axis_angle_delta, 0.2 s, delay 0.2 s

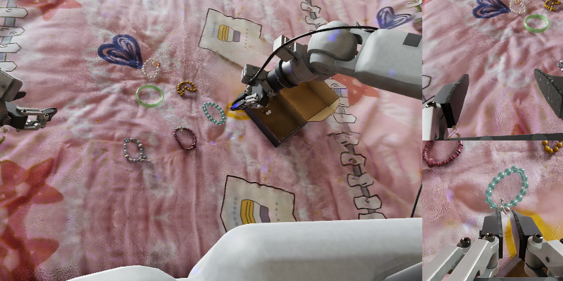R 511 -45 89, 7 45 -89, 98 -21 -3, 14. L 437 399 196, 61 -36 -71, -50 -86 0, 69. Camera 14 207 873, 44 -20 -87, -8 -98 18

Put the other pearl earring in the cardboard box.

right position: -0.7 -9.3 2.1; rotation: -0.07 -0.09 -0.99 12.7; gripper: 0.0
left position: 0.0 0.0 0.0; gripper: 7.0
